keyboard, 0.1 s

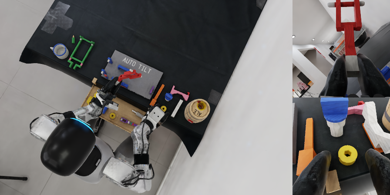R 73 1203 172, 58 51 63, 74 0 -68, 45. L -112 1095 276, 63 -35 70, 65 73 -23, 14. Camera 1220, 0 98 19, 100 0 0

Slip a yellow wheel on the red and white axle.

R> d1 f1 w1 L> x14
